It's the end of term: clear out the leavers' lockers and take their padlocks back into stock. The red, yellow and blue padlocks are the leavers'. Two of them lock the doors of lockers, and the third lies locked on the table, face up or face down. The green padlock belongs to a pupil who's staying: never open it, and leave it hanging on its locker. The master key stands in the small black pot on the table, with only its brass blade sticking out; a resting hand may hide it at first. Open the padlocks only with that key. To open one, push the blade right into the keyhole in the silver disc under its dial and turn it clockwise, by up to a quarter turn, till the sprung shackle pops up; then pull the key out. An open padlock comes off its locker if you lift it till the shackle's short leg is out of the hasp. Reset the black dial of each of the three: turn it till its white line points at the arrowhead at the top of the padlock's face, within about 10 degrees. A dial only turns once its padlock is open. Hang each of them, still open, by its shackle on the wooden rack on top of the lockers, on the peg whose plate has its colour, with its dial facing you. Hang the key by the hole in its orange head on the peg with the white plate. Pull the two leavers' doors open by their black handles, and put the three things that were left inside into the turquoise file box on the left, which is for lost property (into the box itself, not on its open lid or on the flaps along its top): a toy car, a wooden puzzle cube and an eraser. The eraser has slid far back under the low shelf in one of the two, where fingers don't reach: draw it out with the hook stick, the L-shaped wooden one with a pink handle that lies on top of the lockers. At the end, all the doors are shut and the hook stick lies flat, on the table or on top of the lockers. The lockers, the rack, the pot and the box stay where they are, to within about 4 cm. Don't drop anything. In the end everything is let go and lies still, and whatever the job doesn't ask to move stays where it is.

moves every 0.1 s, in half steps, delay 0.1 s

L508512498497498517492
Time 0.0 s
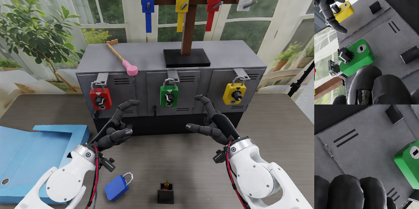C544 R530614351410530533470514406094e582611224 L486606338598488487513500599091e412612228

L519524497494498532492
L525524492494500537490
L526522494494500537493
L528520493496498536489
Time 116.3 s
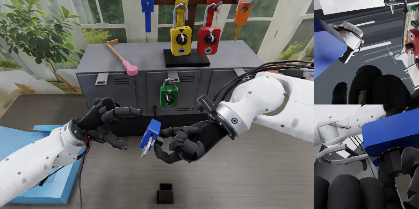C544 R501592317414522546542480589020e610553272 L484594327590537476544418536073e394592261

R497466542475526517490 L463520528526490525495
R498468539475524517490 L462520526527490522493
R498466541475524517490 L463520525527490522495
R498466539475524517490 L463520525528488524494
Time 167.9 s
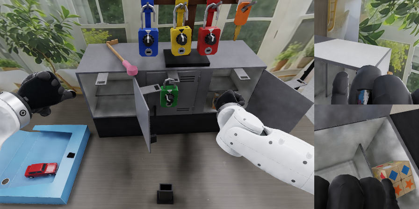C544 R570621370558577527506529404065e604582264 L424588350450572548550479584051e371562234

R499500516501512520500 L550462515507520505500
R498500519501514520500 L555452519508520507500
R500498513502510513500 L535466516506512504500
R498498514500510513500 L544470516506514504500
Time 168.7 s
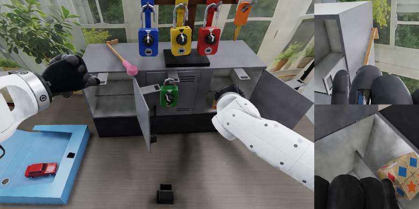C544 R570622376543588519483528406065e599585268 L444576355457564564571480568047e376572247

R501502520501512520500 L559488515505514511500
R501500524502514521500 L572488517506518512500
R499500516502510513500 L547492512505512509500
R499498507 L546496510505510509500
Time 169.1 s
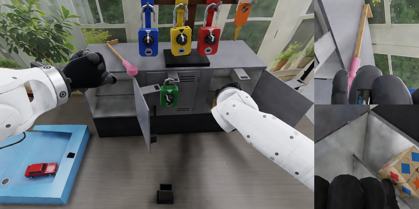C544 R570623380533593516472526407065e596587270 L455575358459559570579483559047e382578256

L560502512506512512500
L569504512506514512500
L547502510503510510500
L538500508502508508500
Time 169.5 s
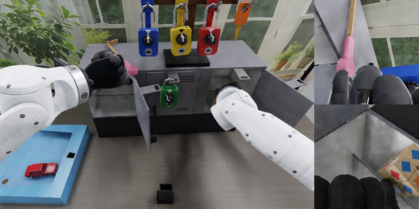C544 R570623380532593516471526408065e595587271 L467575360461553575584488552047e387581264

L536500509504506507500
L535502507504506507500
L528500506503506505500
L523500506503506505500
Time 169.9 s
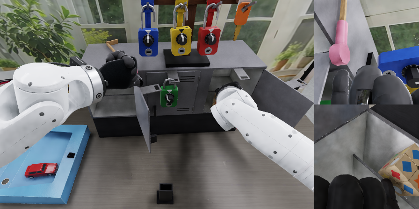C544 R570623380532593516471526408065e595587271 L474576361462550578587492548047e391582269

L516500505502504504500e504486516
L513500504502502504500e501486515
L512498505502502504500
L513498504502502504500
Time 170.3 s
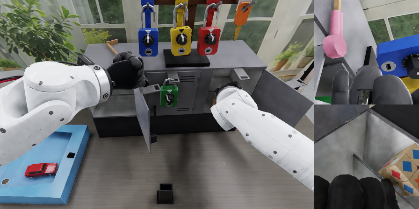C544 R570622380532593516471526408065e595587271 L477576362463548580589494545047e392580272

L513498504502502504500
L508498503
hold
hold
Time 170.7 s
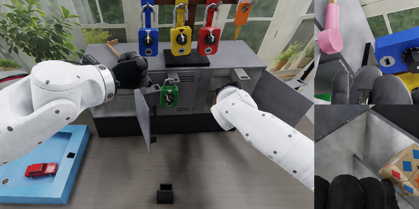C544 R570622380532593516471526408065e595587271 L480576363463547580590495544047e394580274

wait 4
R498500523 L504504525
R496500545 L508510547
R495500552 L505512554500498500500
R495502552 L503512550
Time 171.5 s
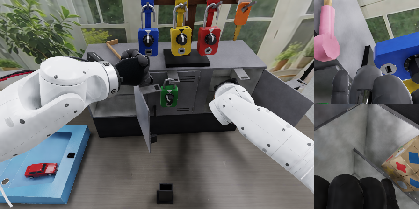C544 R570622386532593517471526408065e592587274 L480577369463547580590495544047e396580276

R498508530 L496514540
R499512507 L488516533
R499528498 L491510518500498500476
R497542499 L495504507500498500476
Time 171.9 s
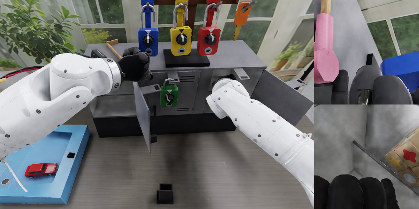C544 R569623392532593517471527408065e588586278 L480580376463547580589495545039e398579278

R498532496497500499480 L500500500500500500471
R500514496497500499480 L498500501500500500474
R499502498500500500493 L500500500500500500474
L500500500500500500474
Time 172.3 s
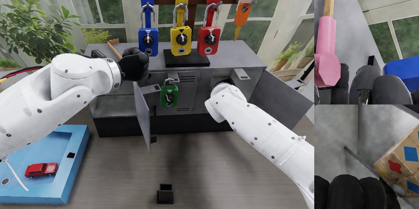C544 R569627391532593516471526408050e587588277 L479580376462547580589495545029e398579279

hold
hold
R499504498500500500478 L484484495
R499504498500500500478 L468468489
R502486481500500500478 L475470495
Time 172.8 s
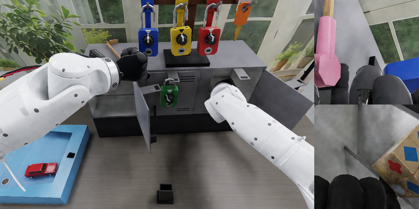C544 R569627391532593516471526408050e588588277 L477579376462547580589495545029e397579278

R502468465 L495486498
R503468449 L503498496
R501480441
R502492443
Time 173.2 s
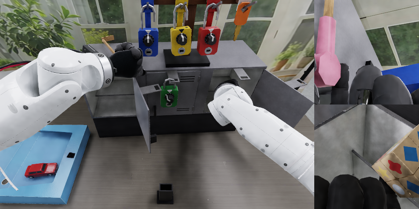C544 R570623383532593516471526408050e593587273 L475576375462546580589495545029e395578277

R502494468
R503492474
R503492471
R504494473
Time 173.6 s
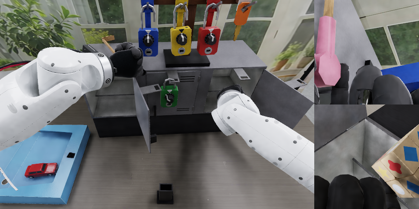C544 R570623375532593516471526408049e598587268 L476576375462547580589495545029e395578277

R503494479e519488488
R503494483e516488492
R502494486
R502496486
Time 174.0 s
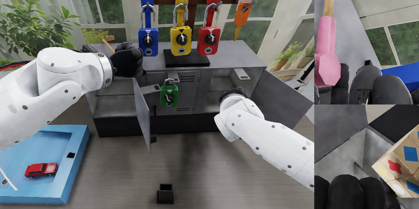C544 R570622371532593516471526408049e601585265 L476576375462547580589495545029e395578277

R501498484
R502498486
R500496491
R501496497
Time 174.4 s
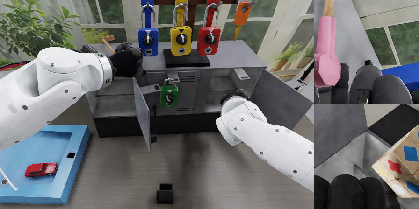C544 R570622368532593516471526408049e602585263 L476576375462547580589495545029e395578277

hold
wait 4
R482516487 L493494499504504491490
R464536473 L487490496510506479490
R451552465 L481492494510506479490
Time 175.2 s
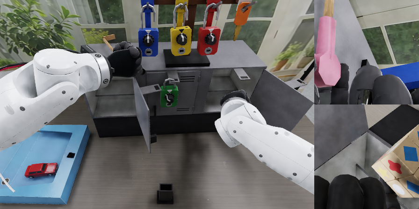C544 R569623366533593517470527409049e602586263 L475575375466546582590489543029e393578275

R452552464496500500490 L483496493510508479490
R451550465 L483492493511508477490
R451548466498500501490 L483496493510506479490
R453548465 L484494495510508479490
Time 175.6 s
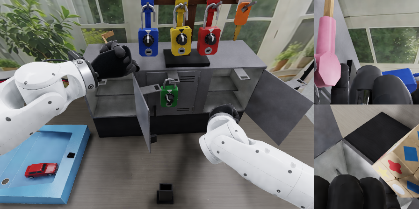C544 R560632360533593516469527409049e598590263 L471573374478544587589471537029e388579268

R452550464498502501490 L484494495511508477490
R454550467 L479496497510506479490
R453550465 L480498497507506478490
R455550465 L480494497508506476490
